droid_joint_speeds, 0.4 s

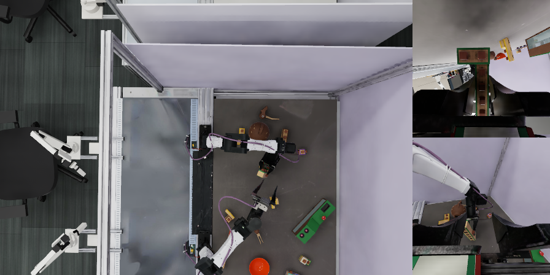R joints 47 91 69 27 -19 -10, 322 98 327, 41 91 8, 89 -42 18, 65. L joints -4 114 84 -65 44 -59, 330 145 110, -12 -69 -71, 87 -42 27, 31. Camera 56 289 2009, -3 2 -100, 100 1 -3

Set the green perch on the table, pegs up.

[0.04, 0.06, -0.26, 0.30, 0.72, 0.11, 0.26, -0.07, -0.04, 0.00, 0.06, -0.03, 0.55, 1.00]
